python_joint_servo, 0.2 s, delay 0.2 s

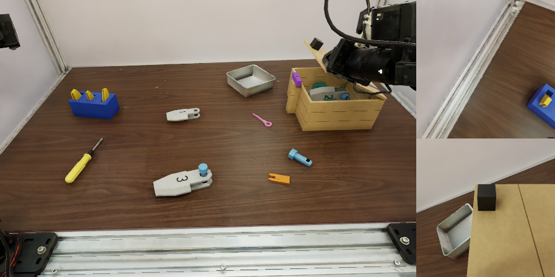R joints 27 69 32 16 15 34, 358 -272 178, 92 16 -35, 0 -90 -43, 20. L joints 3 67 66 -45 -19 -15, 323 476 249, 63 36 -68, 46 -89 -4, 88. Camera -215 10 454, 75 1 -66, -1 -100 -3
right.servo_j([0.466, 1.203, 0.550, 0.279, 0.260, 0.588])
right.gripper.move(0.020)
left.servo_j([0.055, 1.175, 1.153, -0.778, -0.338, -0.269])
left.gripper.move(0.088)

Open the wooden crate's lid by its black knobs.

right.servo_j([0.136, 1.041, 0.576, 0.216, -0.172, 0.943])
right.gripper.move(0.014)
